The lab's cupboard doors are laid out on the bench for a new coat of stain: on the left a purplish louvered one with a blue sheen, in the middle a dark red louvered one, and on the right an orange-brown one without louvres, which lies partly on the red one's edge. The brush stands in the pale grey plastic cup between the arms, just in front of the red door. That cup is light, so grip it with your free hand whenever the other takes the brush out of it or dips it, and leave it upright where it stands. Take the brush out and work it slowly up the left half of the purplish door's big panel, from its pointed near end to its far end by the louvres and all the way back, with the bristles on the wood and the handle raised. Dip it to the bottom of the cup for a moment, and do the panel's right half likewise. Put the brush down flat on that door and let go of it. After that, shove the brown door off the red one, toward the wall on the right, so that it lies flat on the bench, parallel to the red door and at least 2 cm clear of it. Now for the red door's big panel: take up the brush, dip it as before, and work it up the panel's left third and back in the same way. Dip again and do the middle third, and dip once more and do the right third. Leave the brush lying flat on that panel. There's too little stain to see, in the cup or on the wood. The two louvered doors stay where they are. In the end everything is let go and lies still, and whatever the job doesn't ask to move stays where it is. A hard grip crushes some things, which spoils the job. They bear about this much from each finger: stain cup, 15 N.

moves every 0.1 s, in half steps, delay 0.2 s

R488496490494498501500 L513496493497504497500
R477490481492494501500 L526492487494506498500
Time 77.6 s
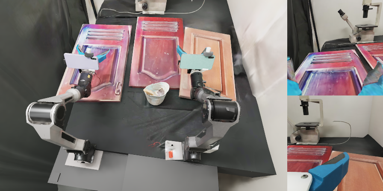C560 R566662423511502599599499489137 L431666430507505600599509492136

R456480465484490500500 L549482475489512494500
R444470452480486502500 L570470467488518493500
R438470450479484501500 L573466467489518491500
R437474447477484500500 L577462465489520494500
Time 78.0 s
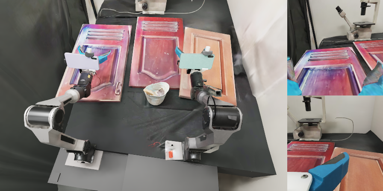C560 R561661419507510599600499493137 L436667426512512599599507488136

R437472444476484498500 L580460462488520496500
R435470440476484498500 L582460459487522497500
R457476458483488499500 L559468471493516499500
R460480455483488499500 L556470466492516501500
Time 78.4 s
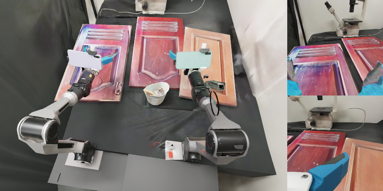C560 R551658410498525597600499502137 L447663420522519596597502477136

R456484446480488499500 L562468458490516502500
R450482434477486497500 L574464449489520504500
R453486431475482496500 L576466444488522506500
R454494430474480497500 L573470441488522506500
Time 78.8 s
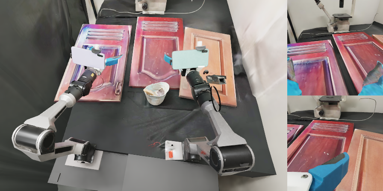C560 R544657402493536593600498508137 L457660414530526592595501468136

R450500429475478496500 L572474440488522506500
R457506432478478495500 L569478437487522507500
R466508437481476492500 L567480433487522507500
R469510439482474493500 L567482430487522507500
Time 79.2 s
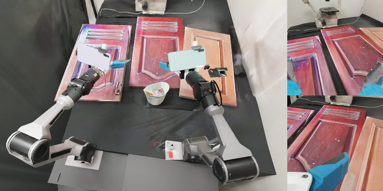C560 R537658391485550585598498519137 L468658405539535585591502458136

R474512443484474495500 L562488427488524506490
R476512444485472493500 L557492423488524506490
R477512446486472492500 L553496422488524506494
R476512444488470493500 L551500418489526504475
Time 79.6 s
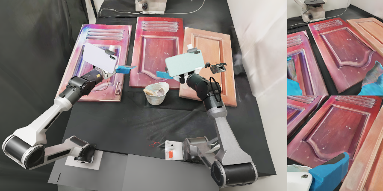C560 R533663381476561576595497533137 L477659394547544576585502447127

R476512444488470493500 L545502416491528505475
R474512446488470493500 L544504414493528505487
R476510447488470493500 L543510411492528504474
R479512450487472494500 L542514413492528504475
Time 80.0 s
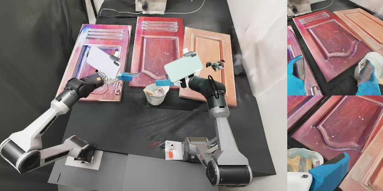C560 R530667373468568566588497547137 L484660381555551566576501436103

R480512455487474494500 L537518416491526505487
R482508468490482497500 L529514436492520504500
R488506477494488498500 L526512446495516503488
R490504484496490499500 L526510452496516502488
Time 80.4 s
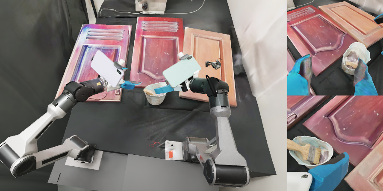C560 R527669365462573557581497559137 L489663370562555556568500426078

R490502487496490499500 L525510453497514500494
R490502487496492499500 L520510459497514500500
R492500491497494500500 L518508465497512500500
R493498492 L517504470497510500500
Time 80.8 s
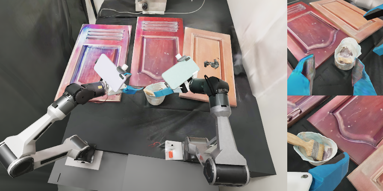C560 R526670363461575554579497562137 L492665364564557551563499422067

R495498493 L513502474498508499500
R494498495 L513502477498506499500
R494500495 L513504477500506500500
R494500495 L516504477500508500500
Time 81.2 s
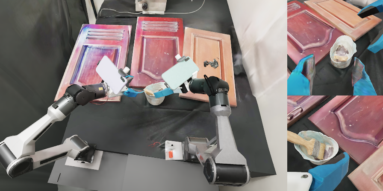C560 R526670363461575553578497562137 L494666362566558548560499420067

R494500495 L512502482500506500500
R495500496 L509498489
R495498496 L508496491
L505496494
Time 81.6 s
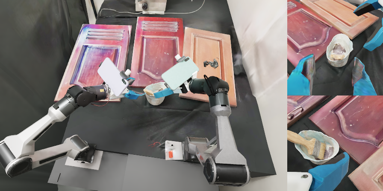C560 R526670362460575552578497563137 L496667359567558546558498418067

L505496494
L505496494
L504496495
L503496497
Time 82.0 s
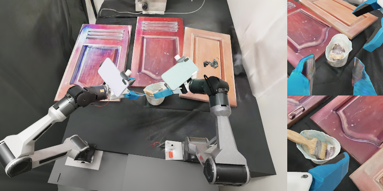C560 R525670362460575552578498563137 L496667359567558546557498418067

hold
hold
hold
hold
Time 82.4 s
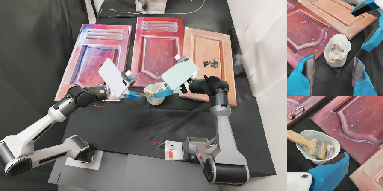C560 R525670362460575552578498563137 L496667358567558546557499418067

hold
R502504507499504502495 L502506501
R506508512497508503495 L503510503
R511516524494520508473 L511522506503502500500
R518524538491530511475 L517530508
R525534546489540514463 L522536510504502501500
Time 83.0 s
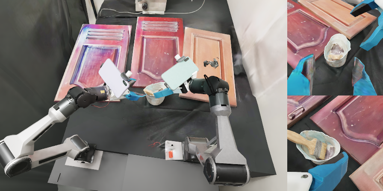C560 R526670363460575552579499561120 L497668358567558546557499418067

R528542548489544514474 L527538511
R529544549489544514463 L527536514
R531544551489544514474 L525532517503500500500
R529544547490542512461 L523532519
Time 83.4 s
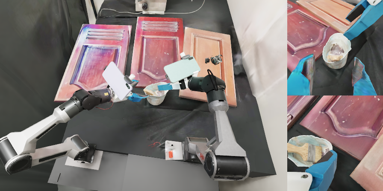C560 R529676370465576555590511542071 L500673359568557546556500417067

R527548543488540511473 L525534520
R520554532491530508487 L525532517
R512554523493520505500 L523528513
R508542512497510500500 L517520511
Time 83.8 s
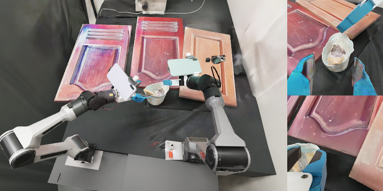C560 R532683378471577557596521520033 L504678362568556547556501417067

R501536506498506499500 L512516507
R497530503 L509514505
R497530500 L507514503497500503500
R500528500 L506512502
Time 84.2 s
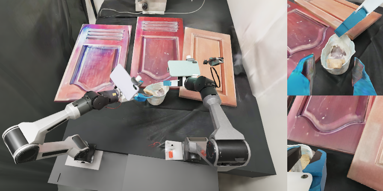C560 R532689379473578556596521517033 L506680364568556547556501417067

R500522500 L505510504
R499520502 L503506505
R499520502 L505504504
R498520499 L505504504
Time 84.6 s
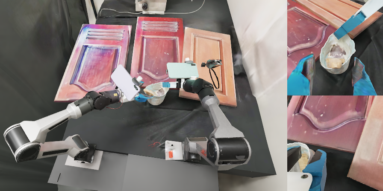C560 R532692379473578556596522516033 L506682363568557547556501417067

R500516500 L505504504
R500514500 L503504505
R503510500500500500495 L503504503
R501508498500500500495 L503504503
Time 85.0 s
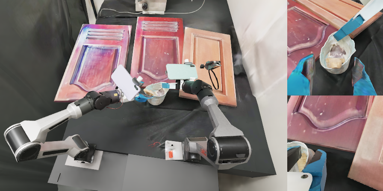C560 R531694379473578556596522516033 L506682364568557547556501417067

R501508498500500500486 L503504503
R504508498498500499489 L503504503
R504508498500500497485 L503504503
R504506498500502497490
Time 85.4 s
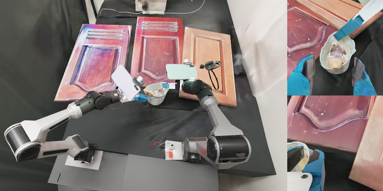C560 R531694379472578556596522516018 L506682364567557547556501417067

R504504498
R506504499
R504504498 L500498500498500499468
R503502497 L500498500498500499468
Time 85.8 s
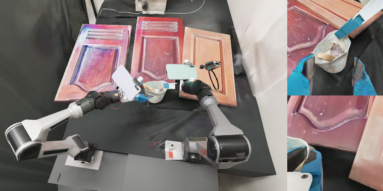C560 R531695379473578556596523515009 L506682364567557547556501417067

R503502497 L500498500500500500482
R503502497
hold
hold
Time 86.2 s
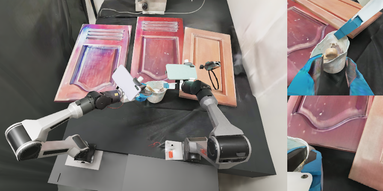C560 R531695379473578557596522515009 L507682364568557546556501417036

hold
L497500500499500502464
L497502500499500502464
L498502499499500502479
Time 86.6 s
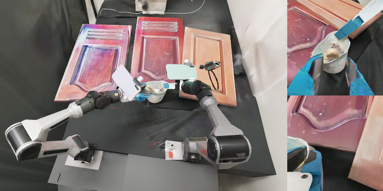C560 R531695379474578557596522515009 L507682364568557546556501417012

hold
hold
hold
hold
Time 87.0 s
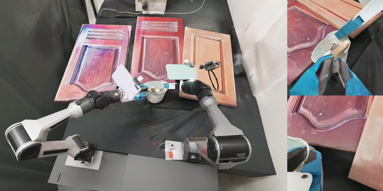C560 R531695379474578557596522515009 L506682364567558546556501417000

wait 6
R498502499500498500505 L497498497500502500514
R498502499500498500505 L491494495500502500506
L483484489500500500506
R501490508 L476470486
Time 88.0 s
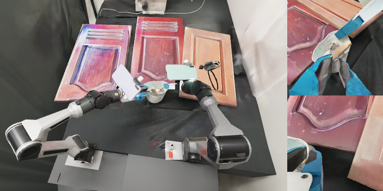C560 R531696377474579555596520517012 L506683363567558545555501417008

R500488513502504504495 L470462483501498496514
R501488511502504504495 L467460481500498497511
R498488512 L476464476500492497514
R498492509 L487466472500488497509
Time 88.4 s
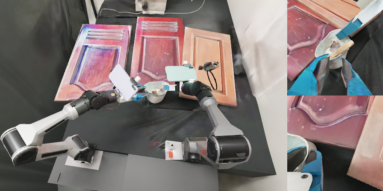C560 R531696377474579555596521517008 L502678360567558546556500417021

R498492509 L498472468500478497517
R499494507 L506474467500474497513
R501496506 L507474469498468496518
R500498503 L505470478499466494512
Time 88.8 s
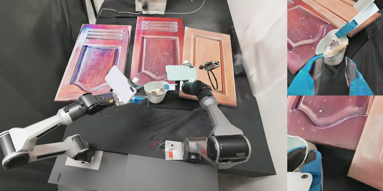C560 R531696378473579555596521516008 L502675355563559550562500422039

L502476488499470494506
L499486492500476497516
L499494489498482499515
L499494489500482500508
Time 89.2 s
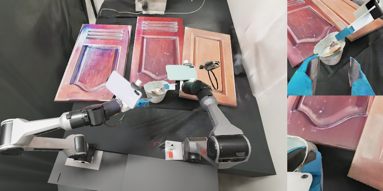C560 R531696378473579555596522516008 L503670352556557560574497433058

L500492490500484500500
L502496491499486502500
L501502493500486503500
L499504494500492503500
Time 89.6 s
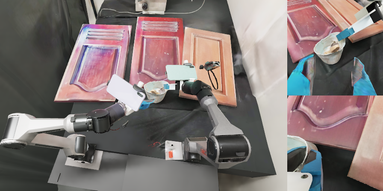C560 R531696378473579555596522516008 L504669350551557564579496439065

L497504497
L496500502
hold
hold
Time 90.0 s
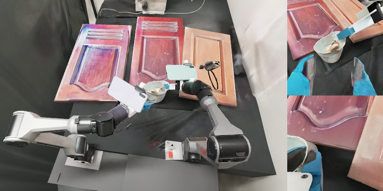C560 R531695378473579556596522516008 L504670349549558565581496442065

hold
hold
hold
hold
hold
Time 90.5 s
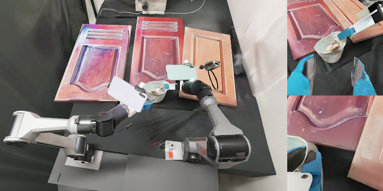C560 R531695378473579556596522516008 L504669349549558565582497442065

L502502504500496500500
L505504509
L514504524500488497491
L521504535498482496491
L526508544497476495495
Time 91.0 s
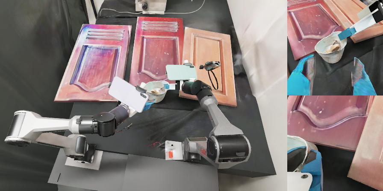C560 R531695378473579556596522516008 L506670351546558567583498444060

L521514550498474496500
L518520548498478496493
L513524544498482499493
L511526537498486499489
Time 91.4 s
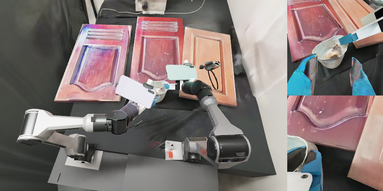C560 R531695378473579556596522516008 L511673357539558571589497454053

L509526530498490499492
L507520523498492499495
L508514519500494497500
L510510516
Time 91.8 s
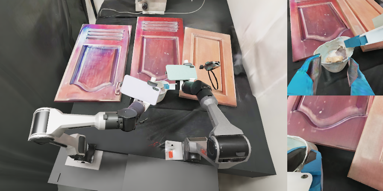C560 R531695378473579556596522516008 L511677362534559573591499459044

L510510516498496496500
L509508515
L510508513
L508508512498496496500
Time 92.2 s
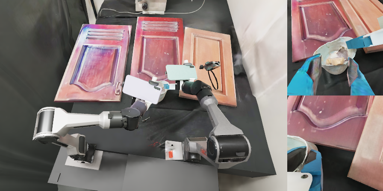C560 R531695378473579556596522516008 L512679364532559574592499461043

L508508509
L505506507
L503502505500500497460
L503500505500500497460
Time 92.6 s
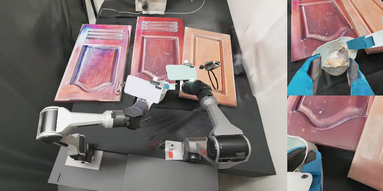C560 R531695378473579556596522516008 L512681365531559574592499462036

L502502504498500499472
L502502504498500499477
L502502504498500499477
L502502501498500499477
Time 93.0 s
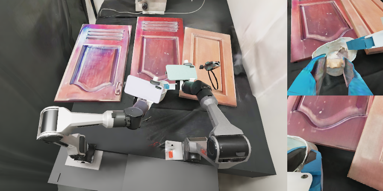C560 R531695378473579556596522516008 L513681365531559574593499462024

hold
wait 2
L500496500499504502490
L502490501499508502490
L501474506497520503490
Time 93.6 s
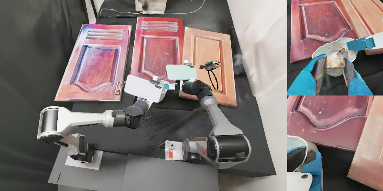C560 R531695379473579556596522516008 L513681366532559574592498462024

L499458507495528503490
L498434506493536505490
L499412504493542505490
L499400502496542505490
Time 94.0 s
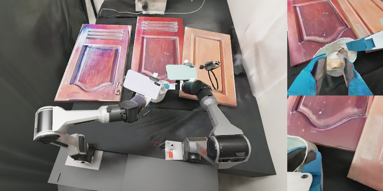C560 R531695379473578556596522516008 L512678367538563568587500451024

L498396496497542503490
L498414493499534502490
L495418491497532503490
L490416490497530503490
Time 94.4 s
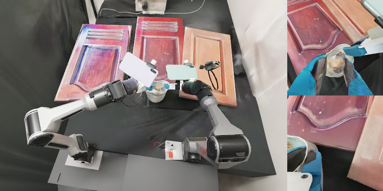C560 R531695379473578556596522516008 L512663369549566556575501434024

L490420487497528503490
L488420490500524500490
L482422493501520498490
L488444493500514497490
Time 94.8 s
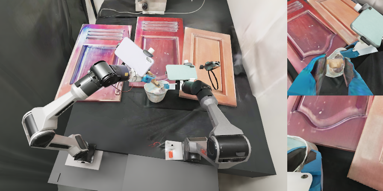C560 R531695379473578556596522516008 L509650370555568549565501424024

L478454508501502496490
L465462528502492494490
L455472546502484494490
L449480559503482497490
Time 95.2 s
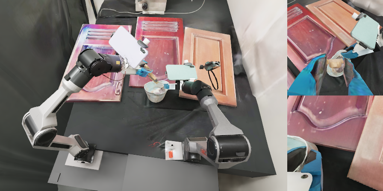C560 R531695379473578556596522516008 L505643372557567548563501423024

L463486549503486497490
R500498500 L458496543501484498490
L449504541500482497490
L454504535500484497490
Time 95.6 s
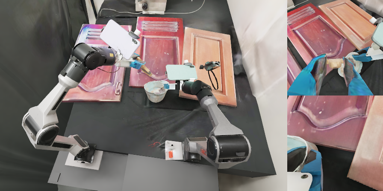C560 R531695379473578556596522516008 L497642381552566554571501430024

R498496499500498500500 L442508528503482497490
R498494499500496500500 L431506519504482495490
R500494500500494500500 L426504515507480495490
R502494501499492502500 L419500514508478493490
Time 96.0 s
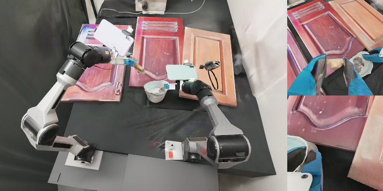C560 R531695378472579555596522517008 L485646387545568558579501438024

R500494503500492503500 L417500513508478493490
R499496504500492503500 L416500512508478493490
R498500506500492503500 L416502509509478495490
R498500506497492503500 L417502505511478493490
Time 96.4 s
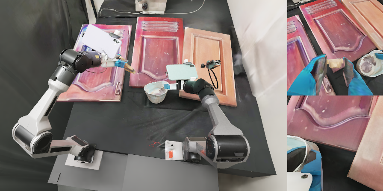C560 R531694377469579554595522522007 L473649388539567564585501447024

R499500504497492503500 L418502503511478493490
R499500504497492503500 L418502496511478493490
R497502503497492503500 L419504489512476494490
R497502503497492503500 L420504484512476494490
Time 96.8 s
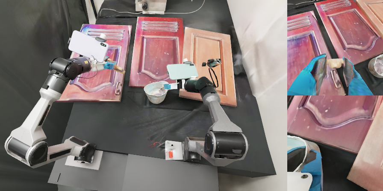C560 R531694377466579551594523527007 L458652389531564570591501459024

R497502503497492503500 L419506483512476494490
R497502503497490503500 L419504483512476494490
R497502503497490503500 L419506483514476496490
R499502502497494503500 L448498489511484496490
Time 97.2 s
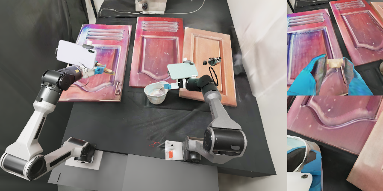C560 R530694377463579549592524531007 L444656385522561576596501472024

R499504502 L449500487510484498490
R500506503497498503500 L443504482511482499490
R500508503497496503500 L432510476513478497490
R500510503 L426518471513476497490
